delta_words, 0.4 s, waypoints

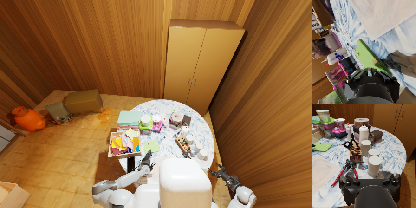R 511 1135 342, -28 59 76, 93 -3 37, 89. L -49 1291 546, 16 49 85, -58 75 -32, 12. Camera 1334, 1 72 69, 100 -1 0

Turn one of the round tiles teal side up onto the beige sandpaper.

L right 119 down 6 near 72 tipaway 4 cw 26 tipleft 14 close 6
